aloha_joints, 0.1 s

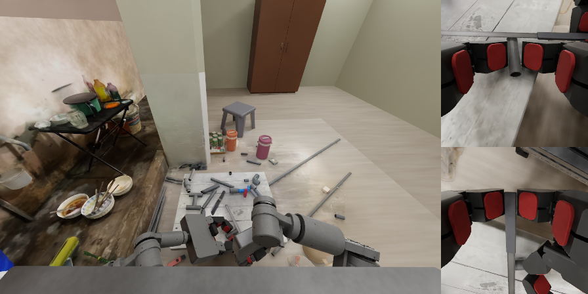R joints 131 -99 18 85 40 -107 55, 344 -136 3, -4 -3 -100, -41 91 -1, 2. L joints -82 -87 148 -103 -1 48 9, 456 -57 17, 32 -67 -67, -92 -40 -3, 2. Torso joints 189. Base. Camera 134 1 847, 78 1 -63, 0 -100 -1
[-1.424, -1.518, 2.589, -1.791, -0.018, 0.840, 0.155, 0.02, 2.292, -1.735, 0.314, 1.489, 0.693, -1.872, 0.967, 0.02, 0.189, 0.000, 0.000, 0.000]

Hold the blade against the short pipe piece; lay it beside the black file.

[-1.424, -1.518, 2.589, -1.791, -0.018, 0.840, 0.155, 0.00, 2.313, -1.751, 0.317, 1.442, 0.702, -1.853, 0.949, 0.00, 0.189, 0.000, 0.000, 0.000]
